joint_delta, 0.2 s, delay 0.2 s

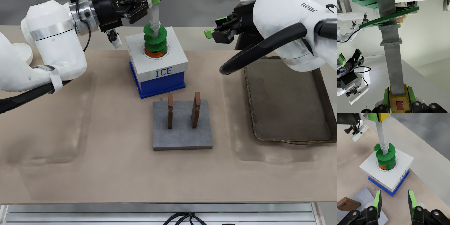R joints 6 -13 13 -126 53 146 -69, 572 -144 312, 46 59 -66, 80 -60 1, 47. L joints -30 13 14 -108 -118 115 -50, 653 23 355, 33 -94 11, 94 33 1, 31. Camera -13 -7 858, 51 -2 -86, -1 -100 2

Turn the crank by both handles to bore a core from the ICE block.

R484533496640423451608500 L500500500500500500500469
